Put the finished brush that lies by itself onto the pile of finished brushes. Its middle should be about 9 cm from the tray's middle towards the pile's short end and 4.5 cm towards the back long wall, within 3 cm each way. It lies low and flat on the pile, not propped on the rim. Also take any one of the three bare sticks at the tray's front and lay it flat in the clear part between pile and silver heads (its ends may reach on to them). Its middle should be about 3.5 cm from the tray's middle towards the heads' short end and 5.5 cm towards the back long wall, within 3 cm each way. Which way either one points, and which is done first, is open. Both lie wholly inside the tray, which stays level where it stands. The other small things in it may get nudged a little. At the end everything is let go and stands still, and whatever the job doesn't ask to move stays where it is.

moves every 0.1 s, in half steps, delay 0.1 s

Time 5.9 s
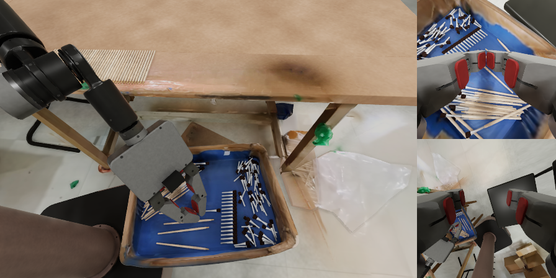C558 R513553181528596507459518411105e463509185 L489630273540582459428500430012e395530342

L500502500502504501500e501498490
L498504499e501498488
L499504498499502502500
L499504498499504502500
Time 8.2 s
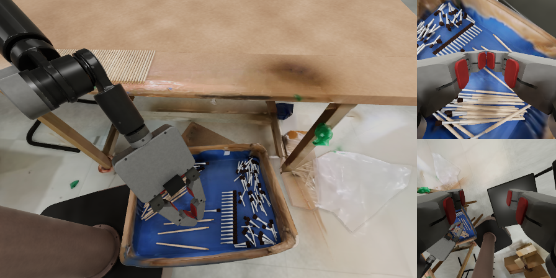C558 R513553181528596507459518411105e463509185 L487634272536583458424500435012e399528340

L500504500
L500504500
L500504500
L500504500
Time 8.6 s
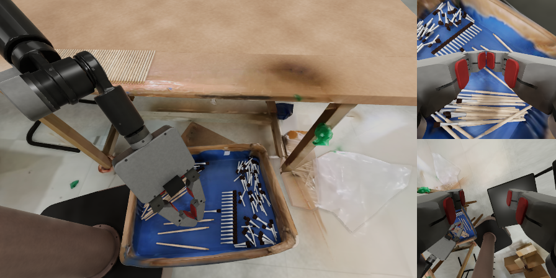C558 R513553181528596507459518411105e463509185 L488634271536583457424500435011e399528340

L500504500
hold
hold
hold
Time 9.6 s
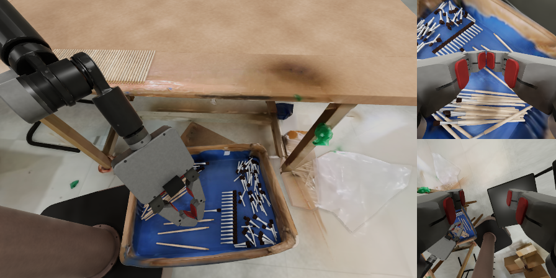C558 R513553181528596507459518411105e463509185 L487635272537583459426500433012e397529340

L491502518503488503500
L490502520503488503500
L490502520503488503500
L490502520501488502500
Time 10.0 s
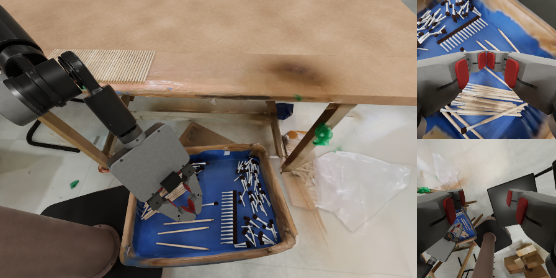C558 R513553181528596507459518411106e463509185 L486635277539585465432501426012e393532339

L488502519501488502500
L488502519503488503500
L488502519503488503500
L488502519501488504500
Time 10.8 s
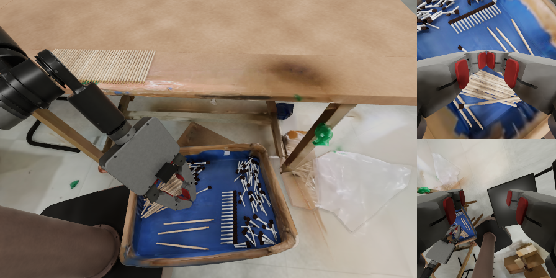C558 R513553181528596507459518411106e463509185 L482635284541587473444501417012e386535338

L500476500
L502478501
L500490494501508502500
L497498489505516506500
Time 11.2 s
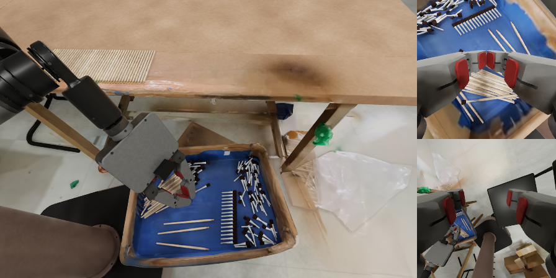C558 R513553181528596507459518411106e463509185 L481633284539588473443500418012e387534338

L499500489505516506500
L503498490503514503500
L502500492503512503500
L500500492503512503500
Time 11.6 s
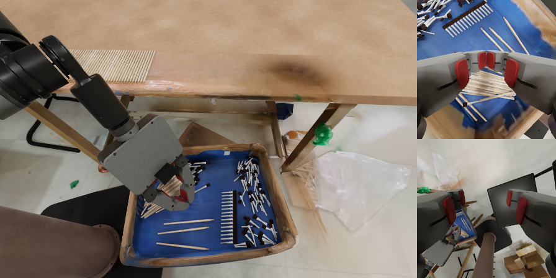C558 R513553181528596507459518411106e463509185 L481633282532590472434500425012e393531338

L500498492501512502500
L500500494502510501500
L502500494504508501500
L500500494503508503500
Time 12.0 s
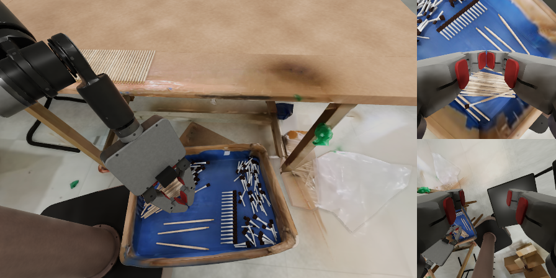C558 R513553181528596507459518411106e463509185 L480633280528592472428501431012e398528338

L502498494501506502500
L501498496500506500500
L502498494500506500500
L500500494501506502500
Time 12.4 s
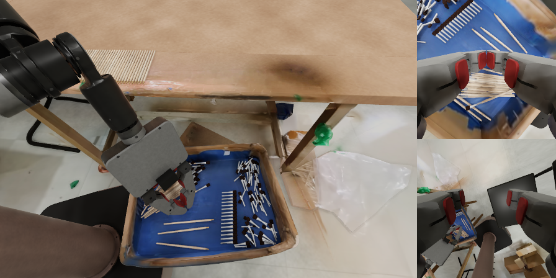C558 R513553181528596507459518411106e463509185 L480633280526592471425500434012e400526337

L501500496501506502500
L501500496502506501500
L501500496502506501500
L500500494501508502500
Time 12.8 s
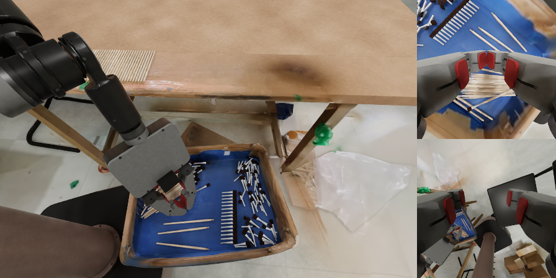C558 R513553181528596507459518411106e463509185 L479634279523593471422500438012e403523336

L500498494501508502500
L502498494502506501500
L501500496502504501500
hold
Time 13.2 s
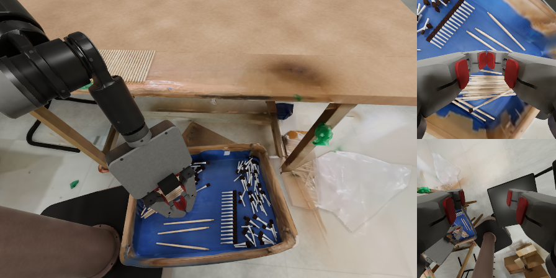C558 R513553181528596507459518411106e463509185 L479634277521594471419500442012e406520334

hold
hold
hold
L501504502502500501500
L500508506505500504500
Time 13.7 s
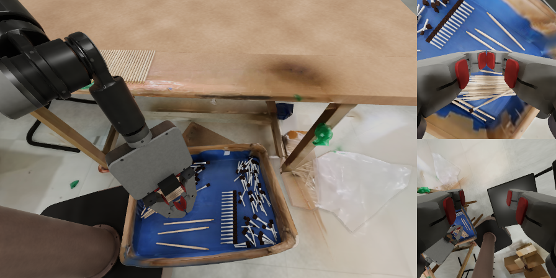C558 R513553181528596507459518411106e463509185 L479634278520594472419500442012e407519333

L500508508505500504500
L500504506
L499506504501500502500
L498506501e512484493
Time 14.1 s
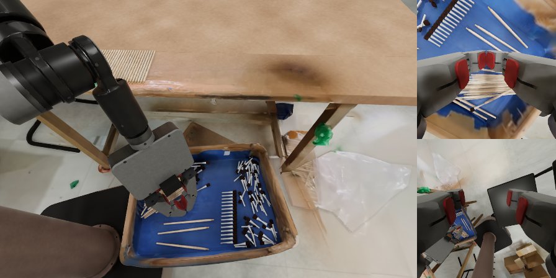C558 R513553181528596507459518411106e463509185 L479636279518595474419500442012e410516331

L496504507504500501500
L498502508
L498502506
L497502503501500502500e505492497
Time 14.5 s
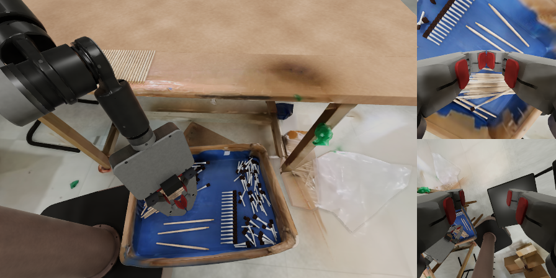C558 R513553181528596507459518411106e463509185 L479636279518595475419500442012e411514331

L494502505e505492497
L501496502e496506505
L499500502
L497502503
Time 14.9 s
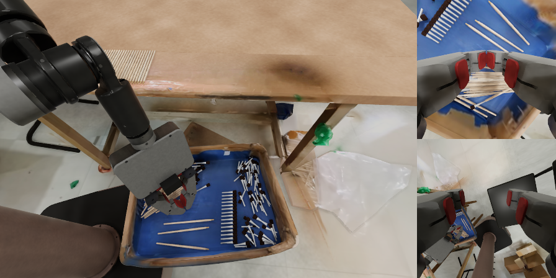C558 R513553181528596507459518411106e463509185 L478636280517595476419500442012e411514331

L497502503
L496502505
L497502503
L498502501
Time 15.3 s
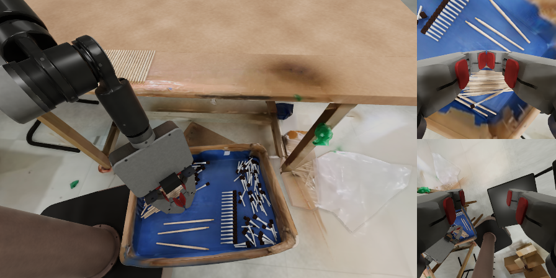C558 R513553181528596507459518411106e463509185 L478636281517595476419500442012e410515332

L497500503
L499500504
L498502506
L496502505
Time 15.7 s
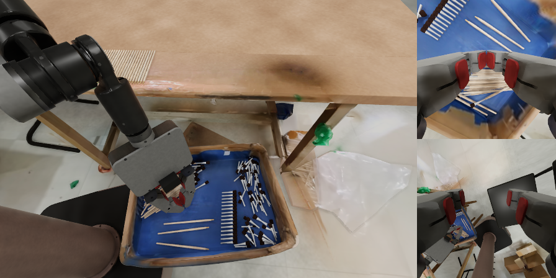C558 R513553181528596507459518411106e463509185 L478636282517595476419500442012e410516333

L497502503
hold
hold
hold
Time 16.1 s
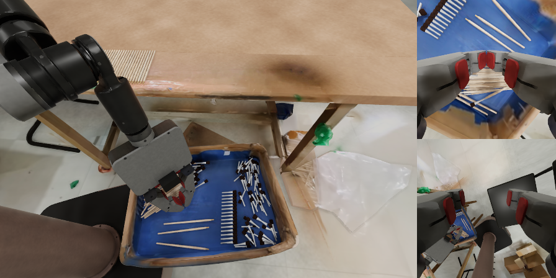C558 R513553181528596507459518411106e463509185 L477637282517595476419500442012e409517333

hold
hold
L498500499
hold
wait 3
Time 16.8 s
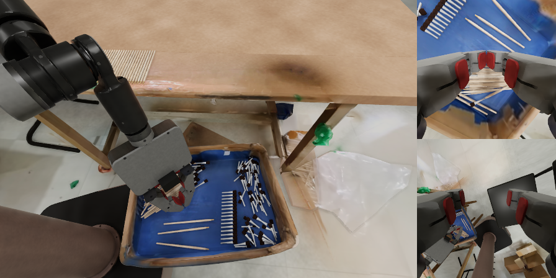C558 R513553181528596507459518411106e463509185 L477637282517595476419500442012e409517334

L499500504
L496500507
L496500505
hold
L499498502
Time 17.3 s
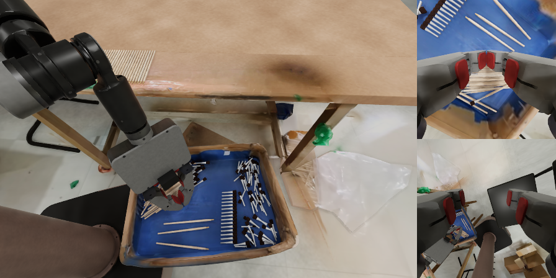C558 R513553181528596507459518411106e463509185 L477636283517595475419500442012e408519335

hold
L499498502
L499496502
L497496503
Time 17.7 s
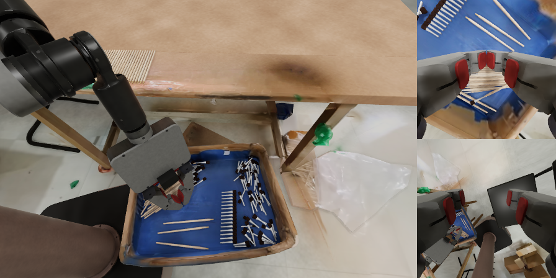C558 R513553181528596507459518411106e463509185 L476636283517595476419500442012e408519335

L496496505
L496498505
L496498505
L496498505
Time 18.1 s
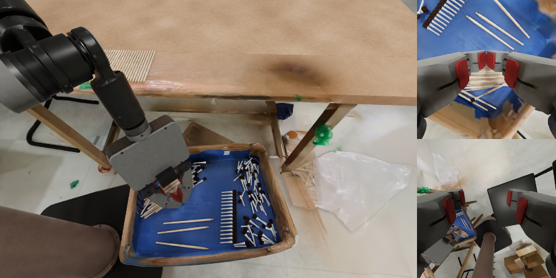C558 R513553181528596507459518411106e463509185 L476635284517595476419500442012e406521337

L496498507
L494498507
L493498508
L493498510
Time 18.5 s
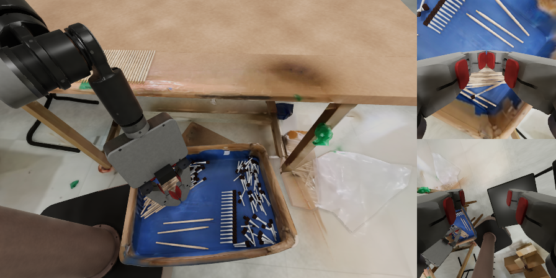C558 R513553181528596507459518411106e463509185 L475635286517595476419500442012e405523339

L492500512
L496488505
L500478500
L503480497
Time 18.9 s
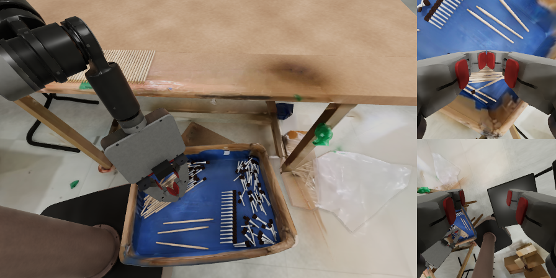C558 R513553181528596507459518411106e463509185 L473632287517596476419500442012e403524340

L510490495499500498500
L515496490497500497500e500498492
L517498490497500497500
L515498490497500497500
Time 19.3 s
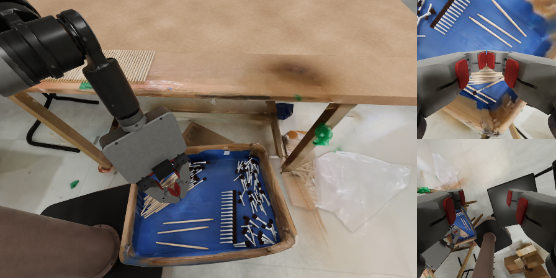C558 R513553181528596507459518411106e463509185 L475631286518595475419500442012e404524340

L513498491
L512500493496500499500
L510498495
L509498496
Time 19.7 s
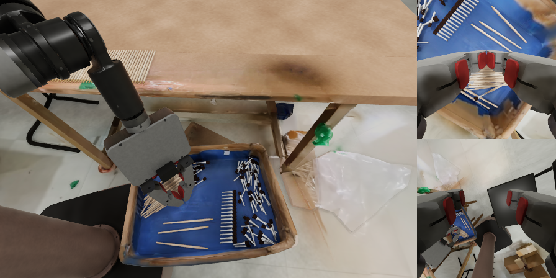C558 R513553181528596507459518411106e463509185 L478631284519594472419500442012e405523339

L509500496499502498500
L510498495
L507500496499500498500
L507500496
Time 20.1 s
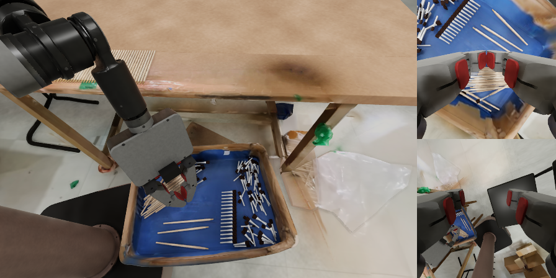C558 R513553181528596507459518411106e463509185 L480631283520594472418500442012e406522339

L505500497
L505498497498500499500
L506498495
L505500497
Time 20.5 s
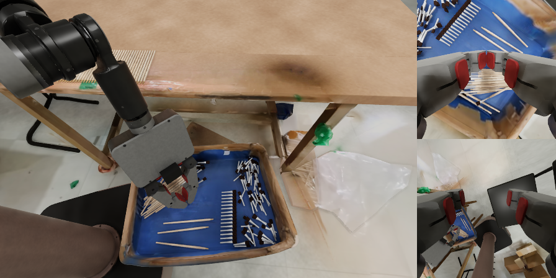C558 R513553181528596507459518411106e463509185 L481631282521593471418500442012e406521338

L504500499
L505498497498500499500
L505498497
L505500497
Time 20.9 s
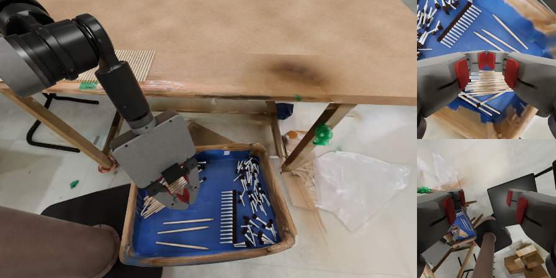C558 R513553181528596507459518411106e463509185 L482631282521593470419500442012e406521338

L505500497499500498500
L505498497e502502509
L502500499
L502502499
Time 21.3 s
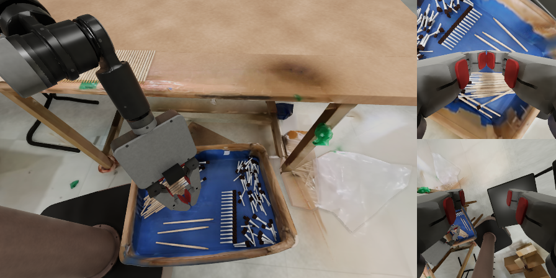C558 R513553181528596507459518411106e463509185 L483631281522593469419500442012e407521339

L505498497
L502498499
hold
hold
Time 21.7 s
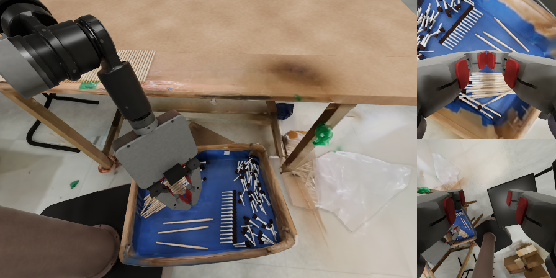C558 R513553181528596507459518411106e463509185 L483631281522593469419500442012e407520338

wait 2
L500504500503500497500
L498506499507498496500
L494506498509498496500
L495506496509498496500
L497506497507498496500
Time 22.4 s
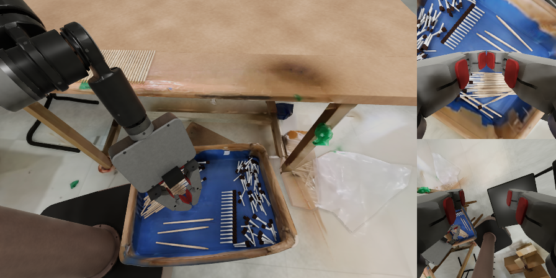C558 R513553181528596507459518411106e463509185 L484631281526593475420506440012e406522337

L497504497507498498500
L496504499
L499502498505498497500
L498504499507498496500e486506477
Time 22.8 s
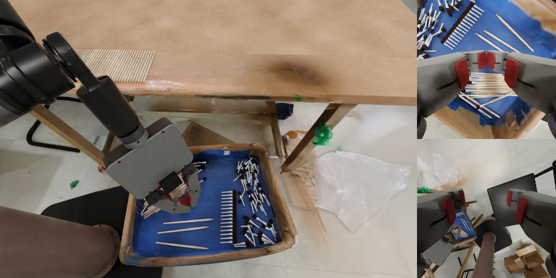C558 R513553181528596507459518411106e463509185 L483632281528594480421510439012e404522333

L497504497507500498500e487504473
L497504497504498499500
L496504499507498498500
L496504499507498498500
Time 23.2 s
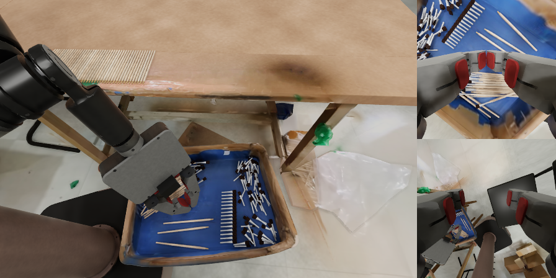C558 R513553181528596507459518411106e463509185 L482633281530594485422515439012e403522330

L497504497505498497500
L499504498505498497500
L498504499507500498500
hold
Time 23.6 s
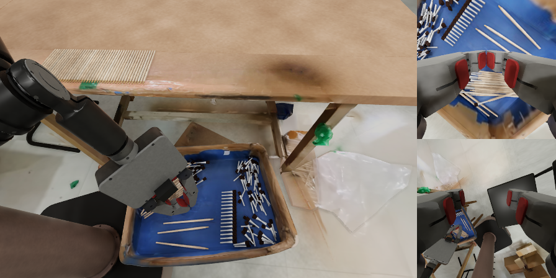C558 R513553181528596507459518411106e463509185 L482634281531594490423519439012e402522327

hold
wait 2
L498504501
L495508503
L495508503
